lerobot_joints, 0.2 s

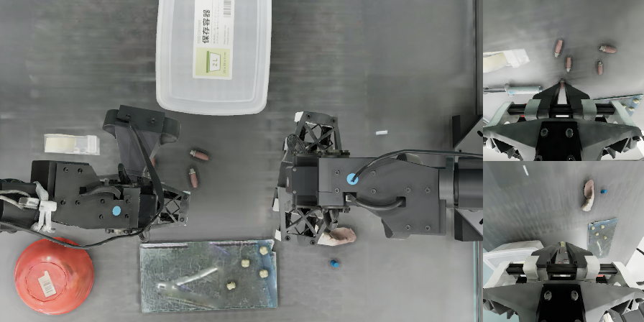R joints -1 3 22 0 64 -170, 2 -114 125, 0 1 -100, -98 18 0, 10. L joints -4 20 24 0 47 -86, -30 97 13, 0 2 -100, -15 -99 -2, 7. Camera 16 12 859, 1 -8 -100, 0 -100 8
{"right_j1.pos": -1.1, "right_j2.pos": 3.5, "right_j3.pos": 21.5, "right_j4.pos": 0.2, "right_j5.pos": 64.0, "right_j6.pos": -170.3, "right_grip.pos": 16, "left_j1.pos": -4.0, "left_j2.pos": 20.0, "left_j3.pos": 23.5, "left_j4.pos": 0.2, "left_j5.pos": 47.4, "left_j6.pos": -85.6, "left_grip.pos": 11}

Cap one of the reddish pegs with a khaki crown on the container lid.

{"right_j1.pos": -1.1, "right_j2.pos": 3.5, "right_j3.pos": 21.5, "right_j4.pos": 0.2, "right_j5.pos": 64.0, "right_j6.pos": -170.2, "right_grip.pos": 0, "left_j1.pos": -4.1, "left_j2.pos": 13.6, "left_j3.pos": 23.0, "left_j4.pos": 0.3, "left_j5.pos": 51.6, "left_j6.pos": -83.4, "left_grip.pos": 0}
